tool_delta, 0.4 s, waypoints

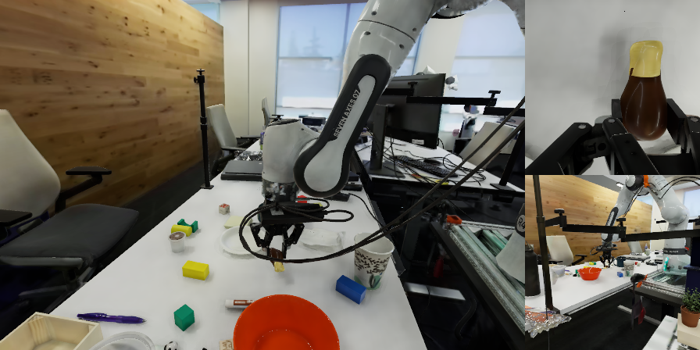R 41 415 565, -1 100 1, -98 -1 -18, 41. Camera 460, 0 33 95, 100 -1 0

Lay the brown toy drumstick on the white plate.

R448522451501501499460
